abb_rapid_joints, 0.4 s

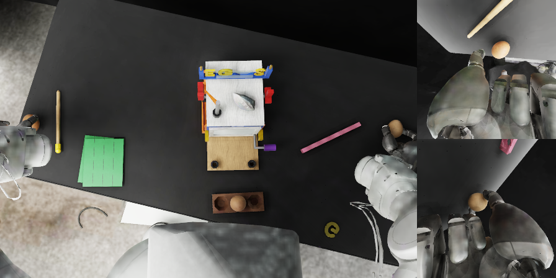R joints 89 -27 -79 52 56 -45 17, 545 -440 18, 67 14 -73, -1 98 18, 38, tips -49 -72 199, -46 -120 200, -24 -78 96, -5 -82 91, 16 -87 80. L joints 101 -56 -78 84 42 -50 5, 303 599 68, 37 6 -93, -42 90 -11, 70, tips -54 56 200, -53 139 200, -25 77 99, -5 79 94, 14 83 85. Camera 245 48 1012, 15 4 -99, 24 -97 0
T_ROB_R: MoveAbsJ [89.2,-27.1,-78.7,52.2,56.0,-45.0,17.1], vmax, fine, tool0;
T_ROB_R: g_MoveTo 38.5;
T_ROB_R: Set_thumb [-48.5,-71.8,198.6];
T_ROB_R: Set_index [-46.3,-120.0,199.6];
T_ROB_R: Set_middle [-24.3,-77.7,96.4];
T_ROB_R: Set_ring [-4.6,-81.7,91.3];
T_ROB_R: Set_little [16.1,-87.3,80.4];
T_ROB_L: MoveAbsJ [100.6,-55.6,-78.3,83.6,42.1,-50.5,4.8], vmax, fine, tool0;
T_ROB_L: g_MoveTo 70.0;
T_ROB_L: Set_thumb [-54.1,55.8,200.0];
T_ROB_L: Set_index [-53.4,138.7,199.9];
T_ROB_L: Set_middle [-25.4,76.8,99.3];
T_ROB_L: Set_ring [-5.3,79.3,94.0];
T_ROB_L: Set_little [13.6,82.9,84.6];

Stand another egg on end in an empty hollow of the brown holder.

T_ROB_R: MoveAbsJ [92.4,-27.9,-79.3,55.9,55.7,-45.9,17.6], vmax, fine, tool0;
T_ROB_R: g_MoveTo 25.9;
T_ROB_R: Set_thumb [-47.7,-73.3,198.2];
T_ROB_L: g_MoveTo 72.1;
T_ROB_L: Set_thumb [-53.9,56.3,200.0];
T_ROB_L: Set_index [-53.3,138.6,199.9];
